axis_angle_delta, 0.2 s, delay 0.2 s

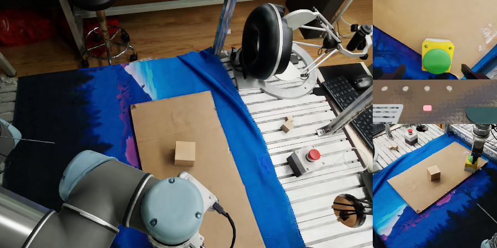R 505 -221 120, 0 0 -100, 59 -80 0, 110. Camera 483 -269 822, 17 42 -89, 97 -23 7

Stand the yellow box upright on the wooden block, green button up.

position: 0.3 -0.1 -5.7; rotation: 0.01 0.01 -1.00 0.9; gripper: 11.1
